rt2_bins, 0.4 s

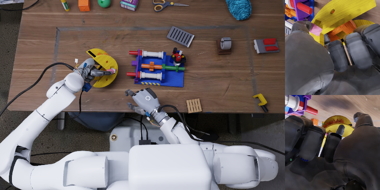R 325 111 109, 31 51 -80, -90 -12 -43, 29, tips -57 -149 230, -55 -185 229, -25 -142 130, -7 -151 124, 12 -154 121. L 450 197 147, -6 -70 -71, 67 50 -55, 28, tips -53 147 226, -54 185 227, -20 146 129, -1 148 123, 18 153 118. Camera -14 54 1279, 29 -1 -96, -2 -100 0

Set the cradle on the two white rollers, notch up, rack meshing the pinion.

0 128 128 128 128 128 128 171 128 128 128 128 128 128 128 128 128 128 128 128 128 128 128 133 118 127 164 89 104 255 128 128 128 128 128 128 128 128 128 128 128 128 128 128 128
